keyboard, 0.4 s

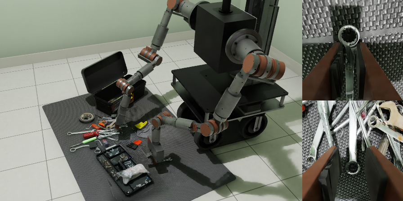R -216 1309 1633, -32 95 0, 1 0 100, 23. L 24 1358 1362, -1 100 -1, -34 0 94, 12. Camera 1381, 0 56 83, 100 0 0

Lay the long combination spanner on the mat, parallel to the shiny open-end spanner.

R> a2 f32 s1 x1 L> r17 z18
